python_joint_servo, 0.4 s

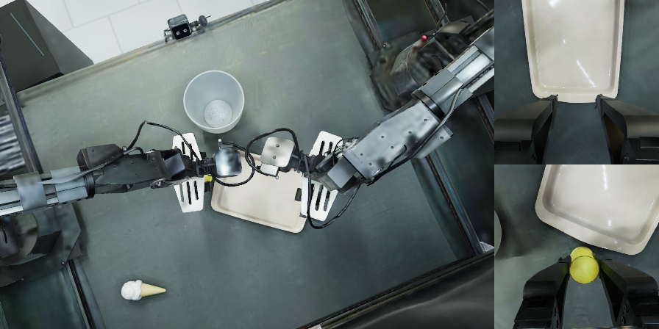R joints -2 10 29 -6 33 16, 31 -71 29, 7 28 -96, 97 -24 0, 27. L joints 21 2 23 -3 52 61, 135 106 107, 3 -23 -97, -77 61 -16, 38. Camera 114 -12 744, -10 5 -99, 37 93 1
right.servo_j([-0.043, 0.177, 0.508, -0.102, 0.579, 0.277])
right.gripper.move(0.027)
left.servo_j([0.369, 0.033, 0.404, -0.052, 0.904, 1.062])
left.gripper.move(0.038)

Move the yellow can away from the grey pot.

right.servo_j([-0.052, 0.108, 0.471, -0.098, 0.676, 0.267])
right.gripper.move(0.000)
left.servo_j([0.371, 0.014, 0.392, -0.058, 0.912, 1.059])
